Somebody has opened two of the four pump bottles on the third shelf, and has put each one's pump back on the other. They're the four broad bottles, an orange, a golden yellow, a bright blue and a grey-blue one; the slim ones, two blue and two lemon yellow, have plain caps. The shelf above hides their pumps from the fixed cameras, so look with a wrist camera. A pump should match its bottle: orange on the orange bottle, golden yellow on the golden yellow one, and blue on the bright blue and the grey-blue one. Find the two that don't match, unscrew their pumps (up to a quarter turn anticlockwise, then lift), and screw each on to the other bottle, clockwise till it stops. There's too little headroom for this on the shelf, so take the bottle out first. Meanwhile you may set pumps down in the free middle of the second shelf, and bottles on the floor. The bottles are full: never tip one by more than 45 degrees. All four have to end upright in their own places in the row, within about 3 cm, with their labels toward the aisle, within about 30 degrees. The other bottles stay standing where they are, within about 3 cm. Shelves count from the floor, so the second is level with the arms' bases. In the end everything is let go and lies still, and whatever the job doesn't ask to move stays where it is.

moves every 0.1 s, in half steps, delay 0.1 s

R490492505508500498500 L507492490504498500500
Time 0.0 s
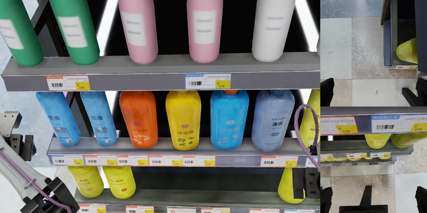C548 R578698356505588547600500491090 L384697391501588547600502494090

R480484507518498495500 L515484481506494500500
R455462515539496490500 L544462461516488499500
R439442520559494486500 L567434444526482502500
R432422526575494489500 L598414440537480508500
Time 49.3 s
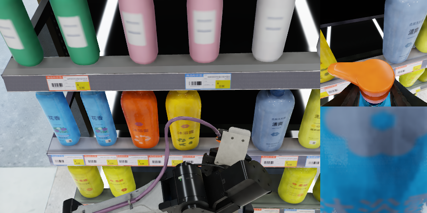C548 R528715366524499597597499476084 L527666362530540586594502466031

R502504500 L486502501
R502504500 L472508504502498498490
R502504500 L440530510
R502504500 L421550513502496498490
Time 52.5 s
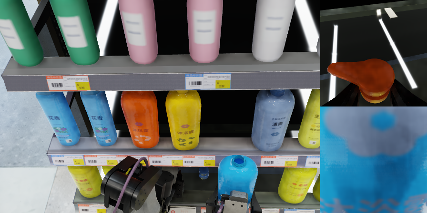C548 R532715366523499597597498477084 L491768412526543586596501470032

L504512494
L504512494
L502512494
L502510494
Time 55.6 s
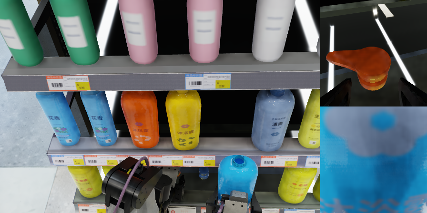C548 R532715366523499597597499477084 L490769407530544585594501467051

L522462434508500496500
L555452446512502493500
L595458482514502493500
L615466507513500491500
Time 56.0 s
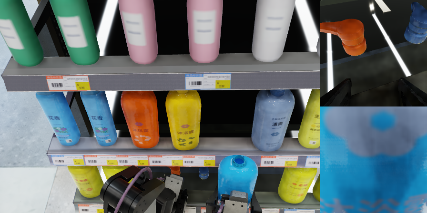C548 R532715366523499597597499477084 L497769394534547581592502460051

L596472530511494491500
L570480538511490491500
L530480532509486491500
L512480525509488491500
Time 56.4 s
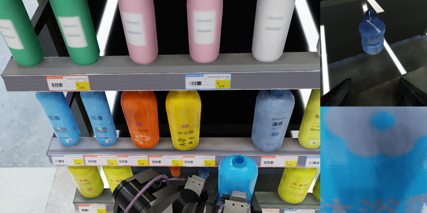C548 R532715366523499597597499477084 L510769395537546581591502458051

L505480518510490493500
L505480516510492495500
L505480516510492495500
L505480516508492496500
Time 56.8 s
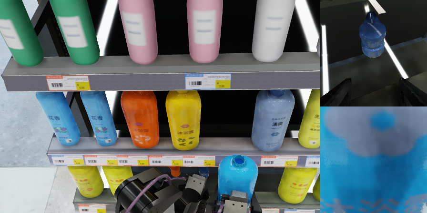C548 R532715366523499597597499477084 L510769396535546582592501460051

L505480516508494496500
L505480514508496494500
L505480510508498494500
L506482508506498494500
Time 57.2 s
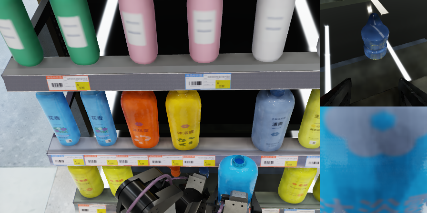C548 R532715366523499597597499477084 L510769397533545583592502462051

L506482508506498494500
L506482508506500494500
L508482505506500494500
L508484505504502494500
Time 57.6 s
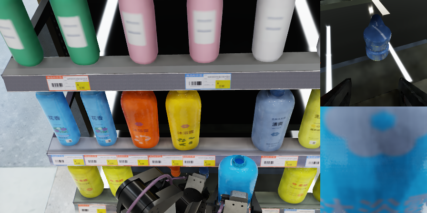C548 R532715366523499597597499477084 L510768397532544584593503463051

L506486504504502494500
L506488504
L504490502
L504494500
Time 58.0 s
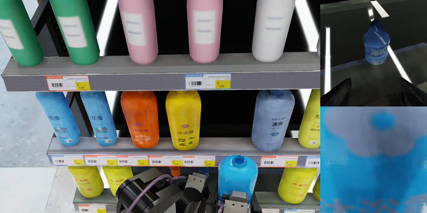C548 R532715366523499597597499477084 L510767398533542584593502463051

L502496500
hold
hold
hold
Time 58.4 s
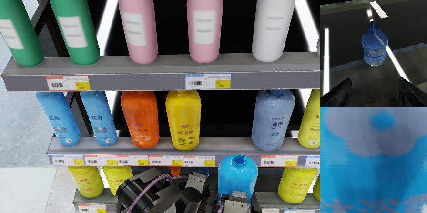C548 R532715366523499597597499477084 L511767398534542584592501462051

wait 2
L504500506
L507502512
L516504529
L523510545
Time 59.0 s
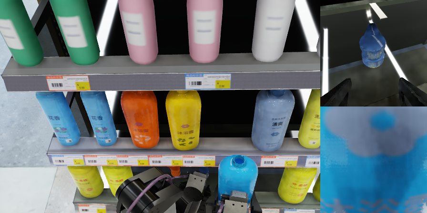C548 R532715366523499597597499477084 L513765399536540584592500461051

L519518553
L513534551493498508500
L504540532491500513500
L499542518491500515500
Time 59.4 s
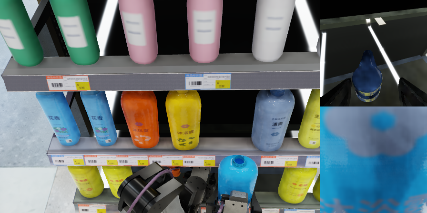C548 R532715366523499597597499477084 L517763408536537586593497463051

L494542504491502515500
L490540501491502513500
L490538501493500512500
L490534501493500510500
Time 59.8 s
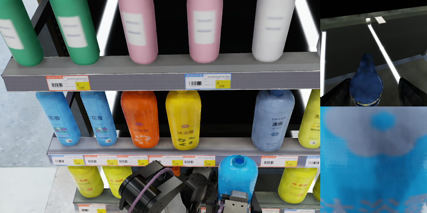C548 R532715366523499597597499477084 L518764409536538585592497462051

L492534499495500510500
L492532499495500510500
L492528499495500510500
L494514500496500506500
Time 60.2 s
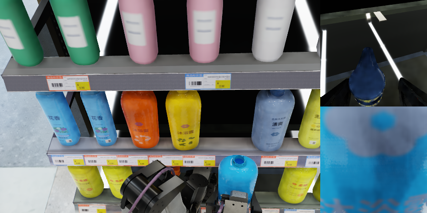C548 R532715366523499597597499477084 L517768409535542584592500462051

L496504502
hold
hold
hold
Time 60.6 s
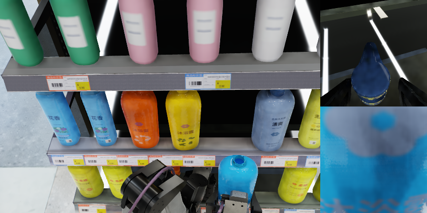C548 R532715366523499597597499477084 L516768409534542584592501462051

hold
R498498500500494500490 L502500500500500500460
R496496500500490500490 L502500500500500500460
R490494501500476500490 L502500500500500500466
R482496501498464496490 L500500500500500500468
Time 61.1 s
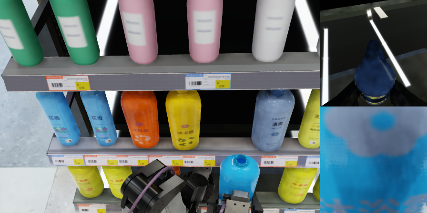C548 R533714366521499598598501479084 L516768409534542584592501462032

R472496502498452494490 L500494496500500500468
R464498504498444492490 L500488494500500500468
R454502503497436488490 L488470475
R448504501497432486490 L479448457500502500490
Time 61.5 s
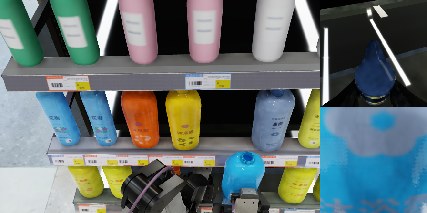C548 R533711366501497600600504499084 L516769408534544583592502462032

R444504500497432488490 L461426426498502498490
R442500496497434490490 L456414405498504498490
R445498493498444494490 L455418387496502500490
R449490489500452500490 L452430381494498504490
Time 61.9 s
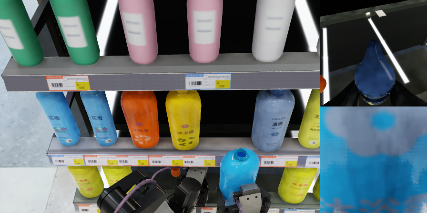C548 R530713367477502597597497523084 L510755395537543582591501458032

R457478489504466506490 L453434389493494508490
R469462490509476513490 L447438397491488513490
R480450493513486517490 L442434409491488517490
R490442497515494521490 L439430418489490521490
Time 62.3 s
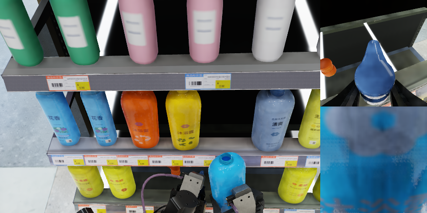C548 R525719366463510592592493538084 L507738378540541582590499456032

R496438498515498521490 L443410429489492521490
R498436500517500523490 L450394435491496519490
R498436500517500523490 L454388439493500518490
R498438500515500521490 L456388441495504516490
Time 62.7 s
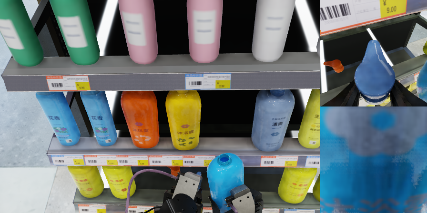C548 R525718366463510592592494538084 L505717368542543580588500453032

R498440502515500521490 L467384448497504514490
R500444502513500519490 L477376453499506510490
R500450500513500517490 L492372460500506506490
R498458500511500513490 L500370466500508504490
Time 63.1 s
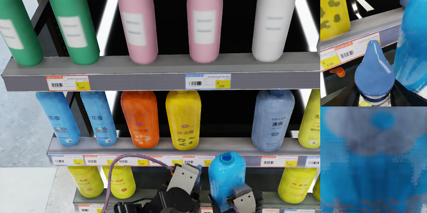C548 R525715366462505592592496538084 L505692360549542577585499447032

R498466500509500509490 L510384469500508506490
R500472502506500508490 L512388471502508504490
R500480502504500506490 L505416478502504504490
R500488500 L497442484502502504490
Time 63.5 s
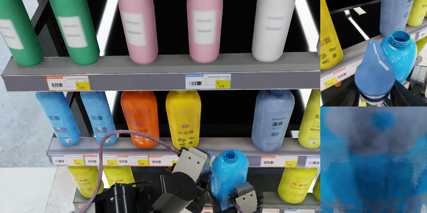C548 R525711366462501593592499538084 L512671355555541573580499440032

R498496500 L488478493
L482490497
L480496499
L484494499
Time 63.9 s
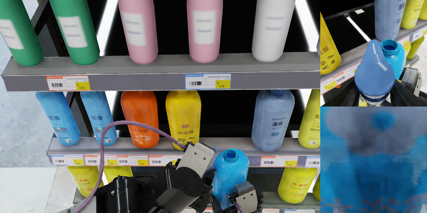C548 R525711366462501593592499538084 L512670354554543572579502439032

R500496500 L486492501
R502496500 L486490501502496496490
R502496500 L488490501502496496490
R500496500 L490490501
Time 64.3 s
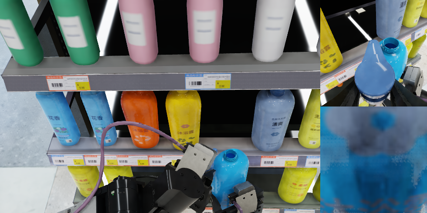C548 R525711366462501593593499538084 L511670354553543573580503440032

R500496500 L492492501
R500496498 L494494500
R500496498
R500496498
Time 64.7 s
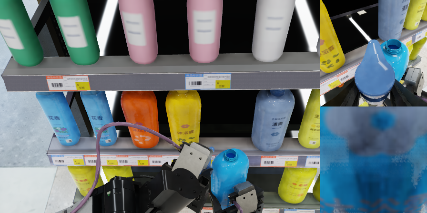C548 R525711366462501593593499538084 L510668354553542574581501441032

hold
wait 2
L510498503500498500490
L518494505500496500490
L541486513500490500490
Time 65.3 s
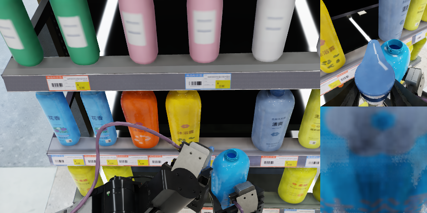C548 R525711366462501593593499538084 L510668354553541574581501441032

L560480522500484502490
L566480530500482502490
L568490536500482502490
L551506539498488504490
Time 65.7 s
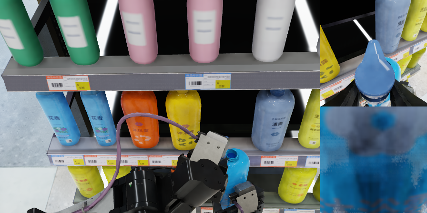C548 R525711366462501593593499538084 L520664357549541577584501446032

L529502540500490500490
L514500535500494498490
L518502525
L519504515
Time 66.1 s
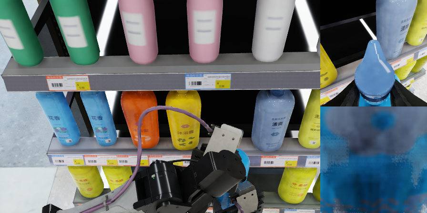C548 R525711366462501593593499538084 L524664362544542580587502451032

L519506509
L516514505
L514520505
L512532505
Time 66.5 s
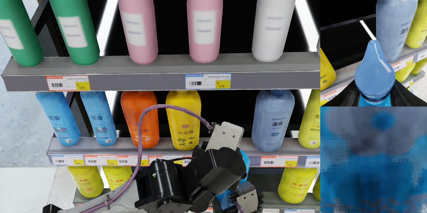C548 R525711366462501593593499538084 L525664363544541580587500451032

L510538503
L508536501
L504530500
R498500500500496500490 L504524498500506498490
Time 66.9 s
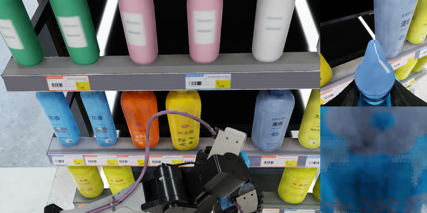C548 R525711366462501592592499538084 L526670363544542579587502451032

R494502498500492500490 L504518498500510498490
R483500491500476500490 L504512500500522500490
R477500487500464500490 L506512500500534502490
R477492483504456500490 L508514499500546502490
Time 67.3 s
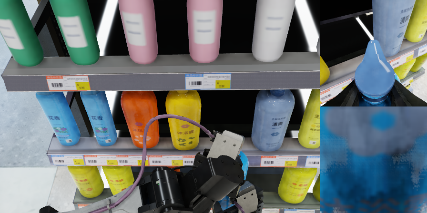C548 R524711366455501589589499545084 L526671363550541576584500446032

R475482480508452501490 L510512497500552504490
R475472478510450503490 L510510495502556504490
R476464475514448505490 L512508493502558504490
R476468475512448503490 L510508493504560504490
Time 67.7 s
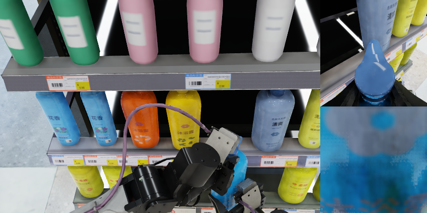C548 R524712366440502580580499560084 L526672363566542562569498428032

R476472473510448503490 L509506491504560504490
R476474473510446503490 L509502487504564502490
R478476473508446503490 L509498481506564500490
R478480473506446504490 L509494481506566498490
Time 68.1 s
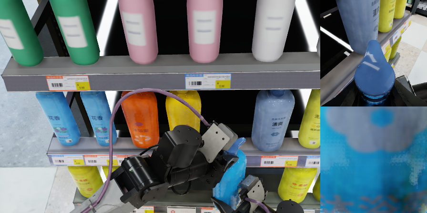C548 R523713365426503567567501574084 L526673364579544543549497413032

R480488473502448502490 L509494481508566499490
R485492479496454502490 L509494483506564500490
R489496481494458502490 L507490482508562498490
R489490483498464500490 L503488478510552497490
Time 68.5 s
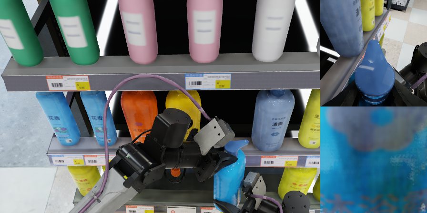C548 R524714366417502556556504582084 L527674366586545524529494405032

R487484479502466500490 L502486466512550495490
R480480471502468502490 L501486458514544495490
R480478469502470502490 L503488458512540495490
R478484469498470502490 L505492460510536495490
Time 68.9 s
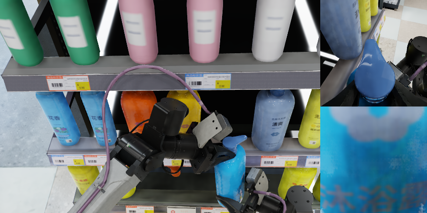C548 R525712368417500556556499583084 L526673367588544518522496403032

R478488469496470502490 L506496464508532496490
R476492469494470502490 L506498466508530498490
R478492467492472502490 L506500466506530498490
R478494467492472501490 L508500465506530498490
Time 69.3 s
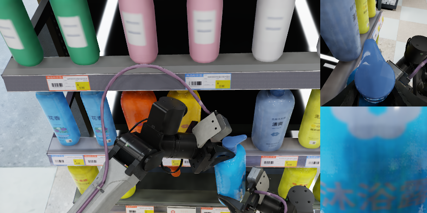C548 R526711368417499555555497583084 L526672366588544517520498402032

R478496467490472501490 L508502467504526498490
R480496471490474501490 L508502473504522498490
R482498475490480501490 L509504479502516498490
R487500483492484501490 L507508488498510500490
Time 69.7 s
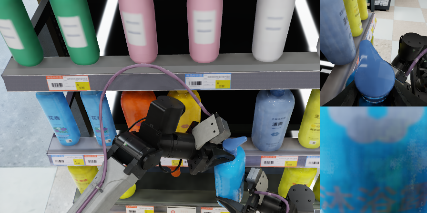C548 R524710366412499548548498588084 L526671363591541509510501400031

R491502489494490500490 L504510494
R496504492494494500490 L504510498
R496504496 L502510500
R498502496 L502508500
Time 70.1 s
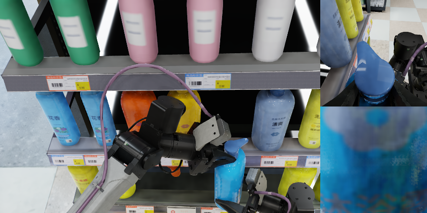C548 R523711365411500546546501589084 L527671363591541507508501400031

L500506498
L500506498
L500504498
L500504498
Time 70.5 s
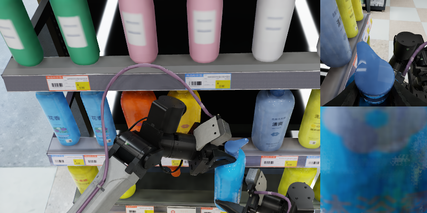C548 R523711364411501545545502589084 L527671363591542507508500400031

L500504498
L500504498
L500504498
L500504498
L500504500
L500504500
L500504500
L500504500498498500529
L500502500498498500529
R500496504 L498502500498498500526
R509498517508514498490 L493492516500490500500
